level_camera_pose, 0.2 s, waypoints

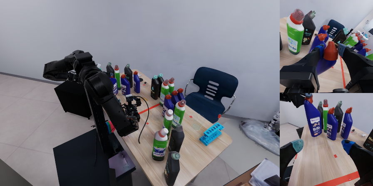R -95 627 763, -31 2 95, 95 -1 31, 93. L -221 531 937, 82 13 56, 55 -46 -69, 32. Camera 784, 0 60 80, 100 0 0
R476657441469502595595499531093 L445633484582513556555454431032

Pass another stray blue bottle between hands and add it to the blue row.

L449633478590516540543453423000
